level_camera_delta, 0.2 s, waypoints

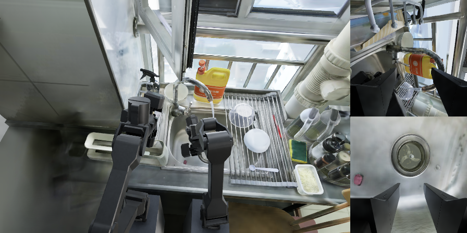R 157 964 420, 32 94 6, 94 -33 6, 35. L -58 615 418, 22 56 80, 22 -83 51, 51. Camera 875, 1 84 55, 100 -1 0

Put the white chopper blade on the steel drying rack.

R516549522497499510501 L500500500500500500501
